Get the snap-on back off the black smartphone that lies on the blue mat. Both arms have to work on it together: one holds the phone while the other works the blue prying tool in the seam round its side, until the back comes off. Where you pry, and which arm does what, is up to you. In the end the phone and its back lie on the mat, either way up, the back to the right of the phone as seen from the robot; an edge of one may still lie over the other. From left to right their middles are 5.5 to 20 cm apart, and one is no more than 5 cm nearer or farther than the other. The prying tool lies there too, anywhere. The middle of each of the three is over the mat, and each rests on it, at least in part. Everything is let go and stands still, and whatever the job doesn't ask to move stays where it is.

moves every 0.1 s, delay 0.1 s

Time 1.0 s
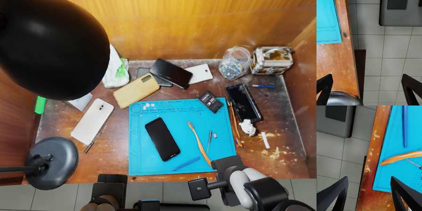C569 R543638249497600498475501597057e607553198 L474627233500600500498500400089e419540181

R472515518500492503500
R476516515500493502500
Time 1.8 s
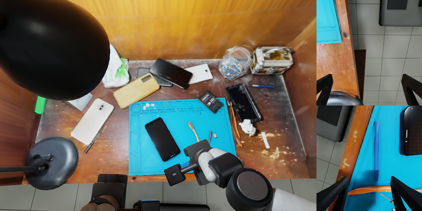C569 R529647259494600497461500592057e596562207 L474627233500600500498500400089e419540181

R495506504
R496505503
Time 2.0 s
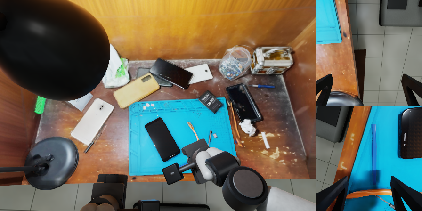C569 R528648259494600497461500592057e595563208 L474627233500600500498500400089e419540181

R496505503
R496505503
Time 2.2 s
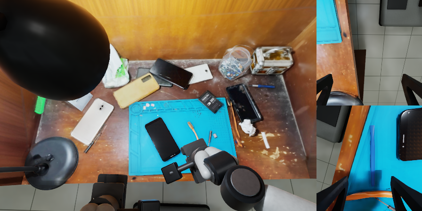C569 R527649260494600497461500592057e594564208 L474627233500600500498500400089e419540181

R496505503
R496504502
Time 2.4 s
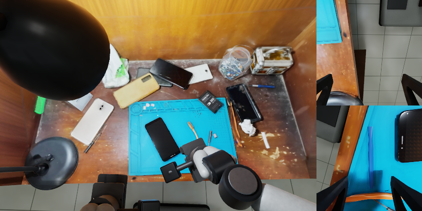C569 R527649260494600497461500592057e593565208 L474627233500600500498500400089e419540181

R498502502
R499501502
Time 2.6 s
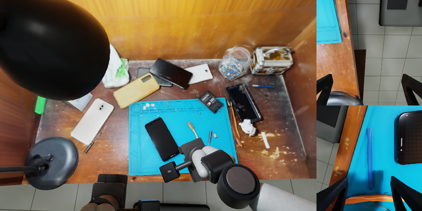C569 R526650260494600497461500592057e593565208 L474627233500600500498500400089e419540181

R500501502
hold
hold
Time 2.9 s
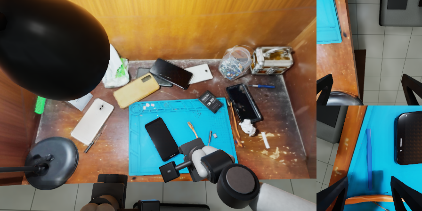C569 R526650260493600497461500592057e593565208 L474627233500600500498500400089e419540181

hold
hold
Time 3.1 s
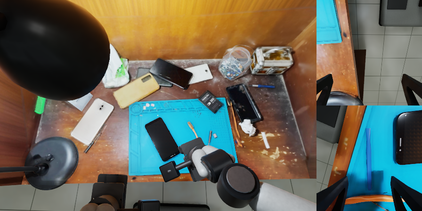C569 R526650261493600497461500592057e593565208 L474627233500600500498500400089e419540181

hold
R501504501500499500495
R503507501500499500495
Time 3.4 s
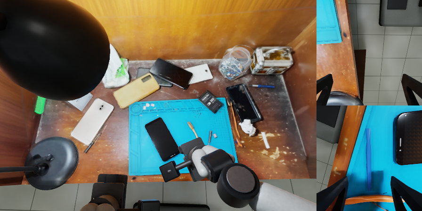C569 R526650261493600497460500592056e593566208 L474627233500600500498500400089e419540181

R504506501500500500491
R502505501500500500491
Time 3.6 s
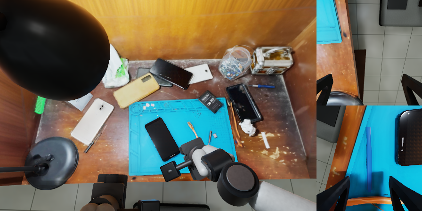C569 R527652261493600496460501592051e593566208 L474627233500600500498500400089e419540181

R501505501500500500491
R501506501500499500491
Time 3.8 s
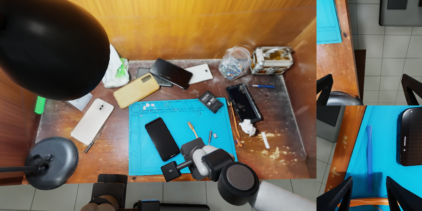C569 R527653261494600496460501592044e593567208 L474627233500600500498500400089e419540181

R500506500501499500491
R500503500501500500491
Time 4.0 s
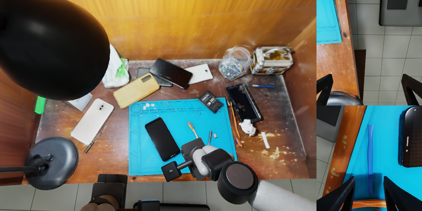C569 R528654261494600496459501591036e592567208 L474627233500600500498500400089e419540181

R499503500501500500491
R500504501500500500493
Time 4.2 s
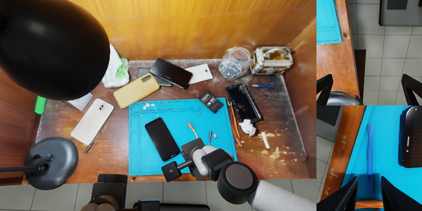C569 R528654261494600496459501591029e592567208 L474627233500600500498500400089e419540181

R500504501
R500502500
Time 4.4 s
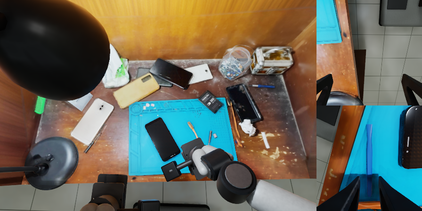C569 R528655261494600496459502591025e592568208 L474627233500600500498500400089e419540181

hold
hold
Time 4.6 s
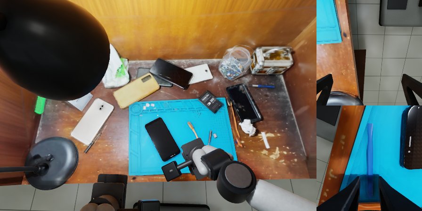C569 R528655261494600495459502591025e592568208 L474627233500600500498500400089e419540181

R500501500501500500495
R499502500501500500495
R499502500501500500492
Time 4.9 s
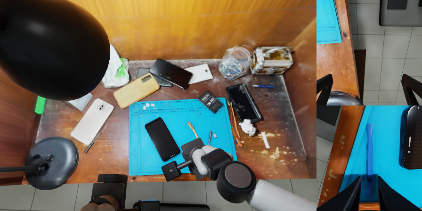C569 R528655261494600496459501591021e592568208 L474627233500600500498500400089e419540181

R500503500500500500495
R501503500500501500492 Le504492502
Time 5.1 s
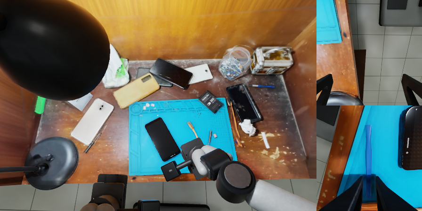C569 R527655261494600496459501591016e592568208 L474627233500600500498500400089e419540181

R501502500500501500493 Le504492502
R500501500500500500495 L501498503
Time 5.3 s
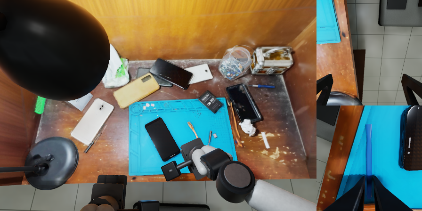C569 R527656261494600496459501591009e592568208 L474627233500600500498500400089e419539181

L502499502
hold
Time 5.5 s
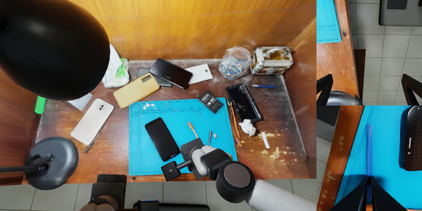C569 R527656261494600496459501591006e592568208 L474627233499600500498500400089e419538182

hold
hold
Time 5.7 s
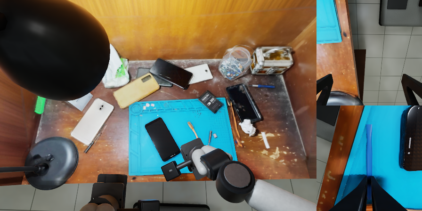C569 R527656261494600496459501591006e592568208 L474627234500600501498501400089e419538182

hold
L500501498
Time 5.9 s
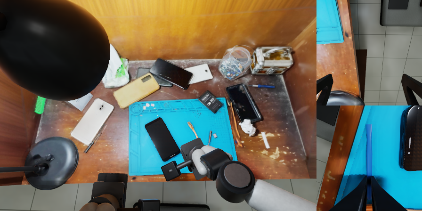C569 R527656261494600496459501591006e592568208 L474626234500600501498501400089e420538182

R500500500501500500495
R500500500501500500495
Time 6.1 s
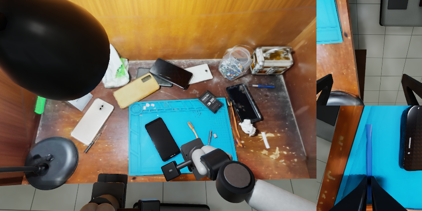C569 R527656261494600496459501591006e592568208 L474627234500600501498501400089e420538182

R501500499500500500495
R501501499500500500506
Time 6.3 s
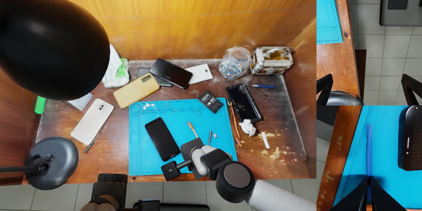C569 R527656261494600497459501591005e592568208 L474627234500600501498501400089e420538182

hold
R501492503500504499500 L504502507501507502500
R502484507500507498500 L508504513502515504500
R503480518501508498500 L513503518503516505500
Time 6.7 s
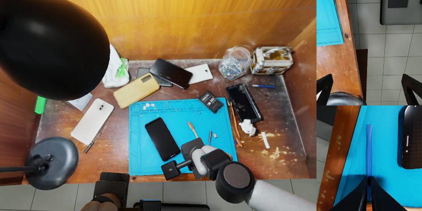C569 R528655262495600497462501592005e592568209 L475628235498600501491501400089e420538183

R504477529501507498500 L514502520503514504500
R504478532500506498500 L514503519502513503500e512499518
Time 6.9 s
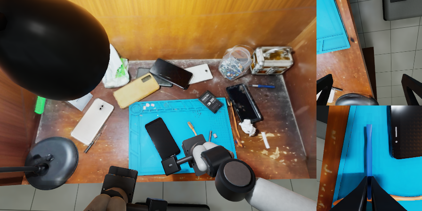C569 R529652266496600498466500594005e591567210 L478628239495600504480503402089e422539187

R506487533500506498500 L512503517502512503500e512498517
R504494533500506499500 L513501520503512504500
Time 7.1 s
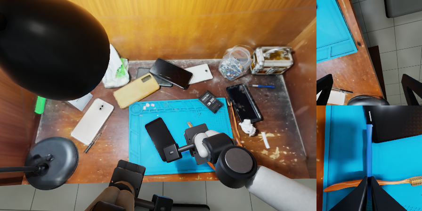C569 R530648273498600499471500596005e588565211 L480630242494600505472503404089e425539190

R503496533500505499500 L514501520503512504500
R502496534500505499500 L514504517502513504500
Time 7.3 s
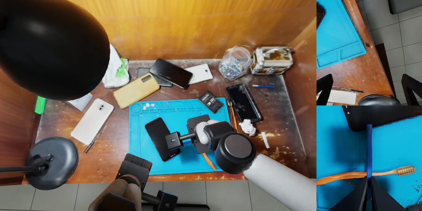C569 R532648280499600500475500597005e585566213 L483630246492599508464505407089e427540193

R502497534500505499500 L513504518502513504500
R502497534500505499500 L513504518502512503500
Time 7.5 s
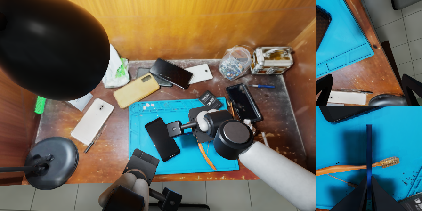C569 R534648287500600500480500598005e580566215 L486631250490599510455505411089e429541196

R500497529 L515504522503514504500
R499497525 L517505526503517505500
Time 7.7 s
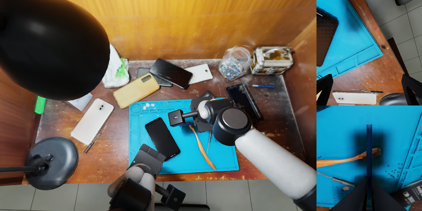C569 R536647294501600501483499599005e574566218 L488632254489599513447505415089e432542199

R497497513 L520506527503518506500
R496497503 L520506527503518506500
